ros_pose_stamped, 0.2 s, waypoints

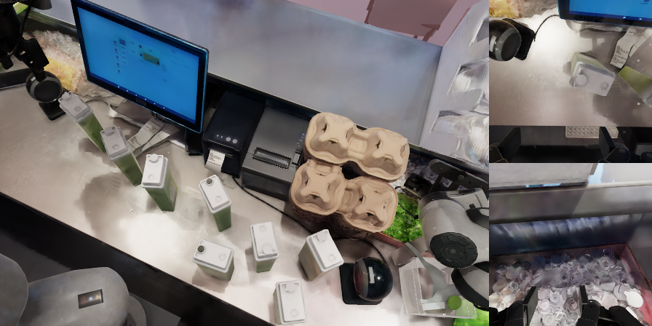R 636 -275 74, 75 -6 -65, -10 -100 -2, 51. L 385 693 305, -20 0 -98, 1 -100 0, 89. Camera 105 27 906, 41 18 -89, 41 -91 0
right_pose: {position: {x: 0.6364, y: -0.2747, z: 0.0742}, orientation: {x: 0.908, y: -0.047, z: 0.415, w: 0.013}}
right_gripper: {position: 0.0508}
left_pose: {position: {x: 0.3848, y: 0.6933, z: 0.3055}, orientation: {x: 0.995, y: 0.003, z: -0.099, w: 0.001}}
left_gripper: {position: 0.0892}

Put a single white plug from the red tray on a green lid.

right_pose: {position: {x: 0.6356, y: -0.2845, z: 0.0802}, orientation: {x: 0.907, y: -0.048, z: 0.418, w: 0.022}}
right_gripper: {position: 0.0502}
left_pose: {position: {x: 0.3854, y: 0.6926, z: 0.3060}, orientation: {x: 0.996, y: 0.001, z: -0.093, w: 0.000}}
